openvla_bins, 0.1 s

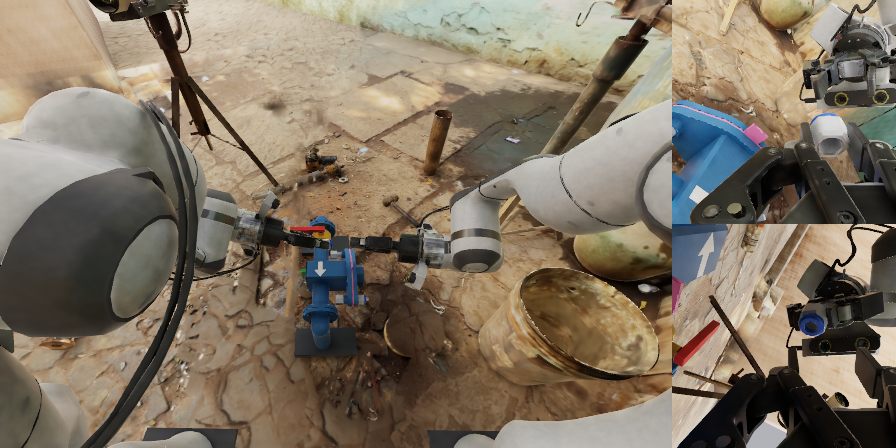R 50 50 679, -98 -9 17, -15 -21 -97, 48. L -33 54 690, 95 23 21, 20 5 -98, 31. Camera 919, -1 -64 -76

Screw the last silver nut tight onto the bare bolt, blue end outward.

128 128 128 128 128 128 140 128 128 128 162 134 135 1
